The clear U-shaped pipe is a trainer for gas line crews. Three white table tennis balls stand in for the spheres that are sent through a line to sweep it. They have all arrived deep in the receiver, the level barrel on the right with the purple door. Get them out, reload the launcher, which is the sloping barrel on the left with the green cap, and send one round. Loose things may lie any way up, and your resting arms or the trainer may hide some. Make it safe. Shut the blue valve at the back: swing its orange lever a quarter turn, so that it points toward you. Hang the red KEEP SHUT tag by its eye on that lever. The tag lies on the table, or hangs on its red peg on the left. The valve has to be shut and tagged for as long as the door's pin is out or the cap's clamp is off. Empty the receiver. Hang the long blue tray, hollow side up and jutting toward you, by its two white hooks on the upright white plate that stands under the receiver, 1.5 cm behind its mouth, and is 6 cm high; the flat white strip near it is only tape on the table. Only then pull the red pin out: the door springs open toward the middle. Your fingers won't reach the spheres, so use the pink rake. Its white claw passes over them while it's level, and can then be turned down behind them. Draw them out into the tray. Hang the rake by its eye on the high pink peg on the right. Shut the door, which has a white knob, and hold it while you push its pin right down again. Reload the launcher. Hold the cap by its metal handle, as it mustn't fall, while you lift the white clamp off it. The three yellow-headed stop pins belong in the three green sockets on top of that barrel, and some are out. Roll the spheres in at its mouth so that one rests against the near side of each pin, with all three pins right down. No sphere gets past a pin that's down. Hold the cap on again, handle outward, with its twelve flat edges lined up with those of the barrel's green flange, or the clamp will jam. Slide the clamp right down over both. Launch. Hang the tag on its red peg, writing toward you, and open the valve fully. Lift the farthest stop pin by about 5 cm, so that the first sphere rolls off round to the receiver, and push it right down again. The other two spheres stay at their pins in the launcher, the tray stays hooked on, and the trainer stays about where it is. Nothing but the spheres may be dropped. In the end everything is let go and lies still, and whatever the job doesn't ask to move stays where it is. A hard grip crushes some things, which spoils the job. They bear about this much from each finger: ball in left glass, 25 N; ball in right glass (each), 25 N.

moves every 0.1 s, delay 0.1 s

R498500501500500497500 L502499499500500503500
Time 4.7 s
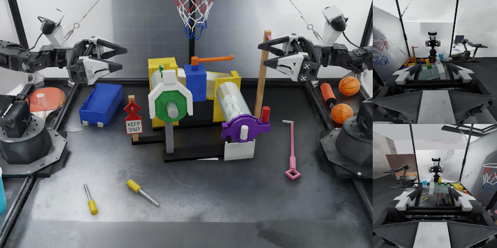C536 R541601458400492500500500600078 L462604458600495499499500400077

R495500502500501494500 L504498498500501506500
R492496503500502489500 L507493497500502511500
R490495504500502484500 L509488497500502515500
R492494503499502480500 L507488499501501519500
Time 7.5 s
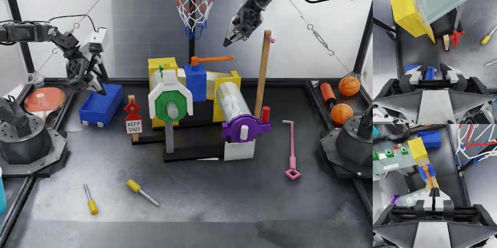C536 R524620511444582513521499598000 L440646489550585517490525404036

R494509513 L468525513493499509500
R495503510 L477518509494498506500
R497495506 L478519509492499505500
R498491501 L479520510490501504500
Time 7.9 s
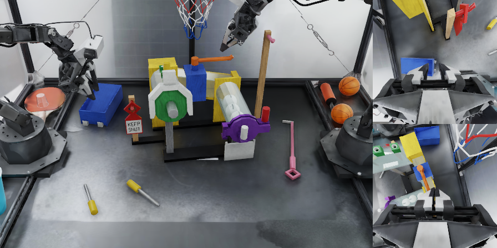C536 R522626515445583512521500598000 L431653493541590512486519403031

R498490500 L477521513489500504500
R498490499 L481518511490499503500
R499490500 L489510507494499501500
R499489500 L497508505496499499500
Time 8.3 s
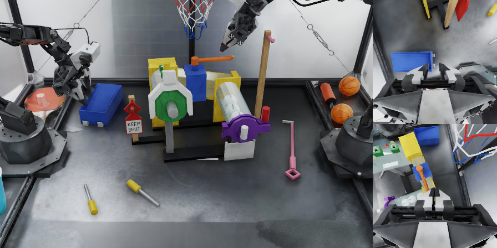C536 R522626516445583512522500598000 L423660496536593501482508402031

R498489499 L501509505497499498500
R498489499 L502510505497498498500
R498489499 L501509504498498499500
R499489500 L501508503498498499500
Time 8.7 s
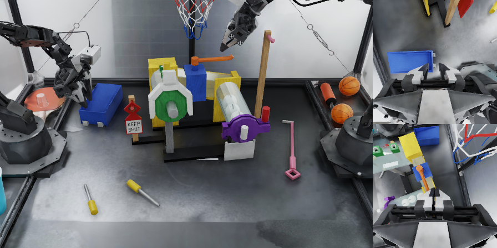C536 R522626516445583512521500598000 L423664498536593498480505402031

R499489500 L500508502498498499500
R499491499 L500508502497498499500
R499491499 L500508502497498499500
R499491499 L500505501498498499500
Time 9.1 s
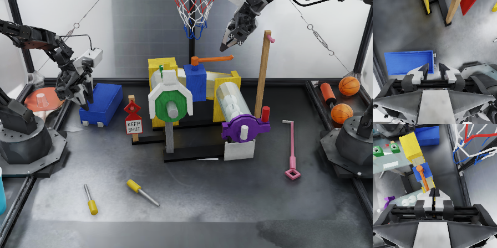C536 R522626515445583512521500598000 L424667499536593496480503402031

R499491499 L500502501
R499491500
R499491500
R499492500
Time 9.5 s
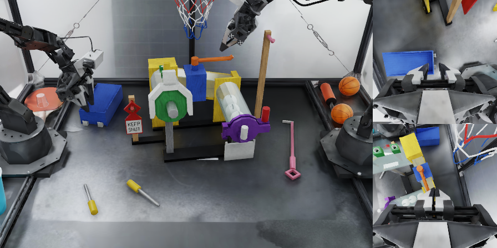C536 R522626515445582512521500598000 L424668499536593495480503402031

R500492500
R500492500
R500492500
R499493499
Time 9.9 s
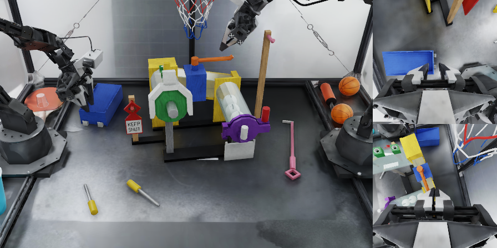C536 R522625515444582512521500598000 L424668499536593495481502402031

R500494499
R500494500
R500494500
R500494499
R500494499
R500494499
R500494499
R500494499
R500495500
R500497500
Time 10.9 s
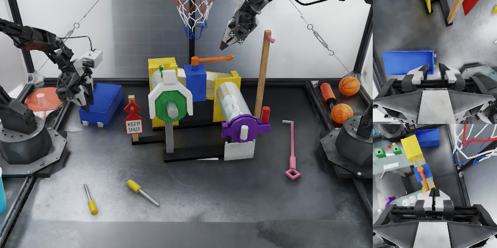C536 R522624515444582512521500598000 L424668499537593495482502402031

R500498500
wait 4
R498509498499500499500
R497521496
R499524485
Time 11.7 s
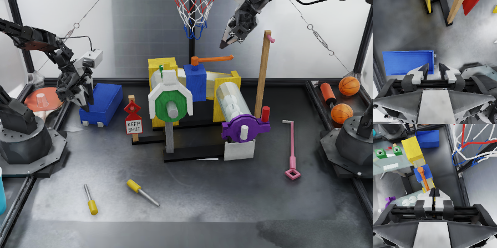C536 R522624516443581513522499598000 L424668499537593495482502402031

R501525473499499499500
R501517462
R501508457
R495507455 L500507501
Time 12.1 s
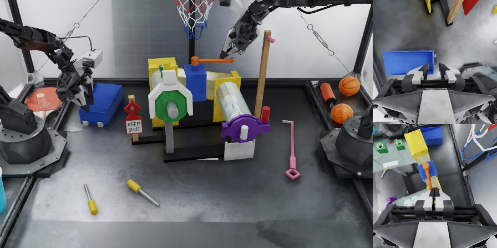C536 R522629506442581513522499598000 L424668499537593495482502402031

R490507455 L500513502
R482508461 L501519501
R479508468 L502520500
R481509476 L502518499
